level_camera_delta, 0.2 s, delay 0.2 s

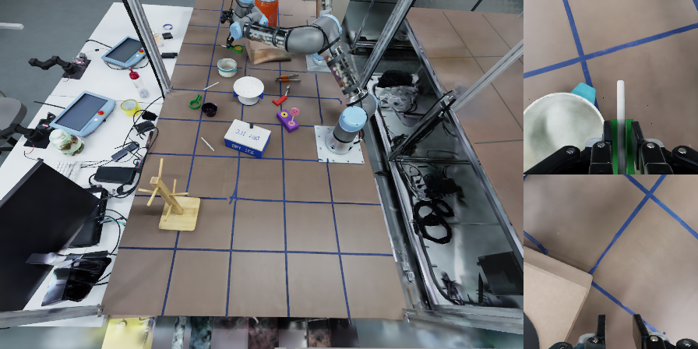R -101 754 1654, 0 100 0, -61 0 79, 27. L -164 873 1399, -38 92 12, 30 0 95, 20. Camera 1014, 5 88 47, 100 -5 0

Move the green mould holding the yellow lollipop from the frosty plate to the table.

R500500500500500500499 L496536552499530498480
